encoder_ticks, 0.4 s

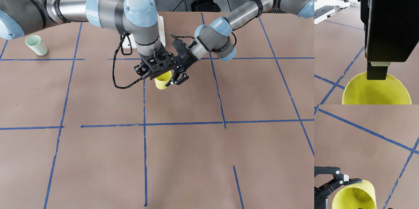R joints 35 -32 90 -101 119 42, 459 42 223, -4 15 -99, 42 -90 -15, 40. L joints -29 -112 -95 -156 -100 -18, 440 81 158, 31 -69 -65, -91 -41 0, 69. Camera 848 4 805, -40 6 -91, 5 100 5
2443,1681,3069,899,3401,2523,40,1714,771,969,269,911,1843,69

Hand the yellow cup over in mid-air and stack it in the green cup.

2429,1661,3054,946,3388,2536,0,1714,771,968,269,912,1843,29
